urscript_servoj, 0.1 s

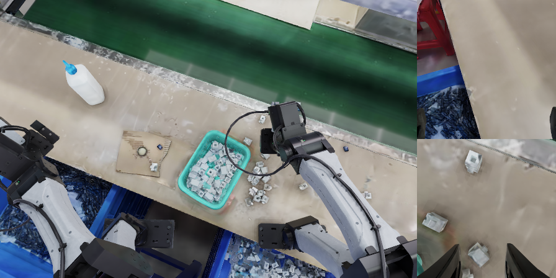R joints 17 73 48 -42 7 15, 276 -167 95, 39 -1 -92, 1 -100 2, 36. L joints 51 66 44 -14 0 0, 227 505 183, 51 63 -58, 77 -63 0, 97. Camera 48 20 814, 30 1 -96, 2 -100 0
servoj([0.3054, 1.2823, 0.8316, -0.7379, 0.1288, 0.2632]) # right
rq_move(162) # right
servoj([0.8848, 1.1467, 0.7628, -0.2385, -0.0028, -0.0012]) # left
rq_move(3) # left

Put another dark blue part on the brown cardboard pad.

servoj([0.1343, 1.2374, 0.7890, -0.7075, 0.0729, 0.1589]) # right
rq_move(161) # right
rq_move(0) # left
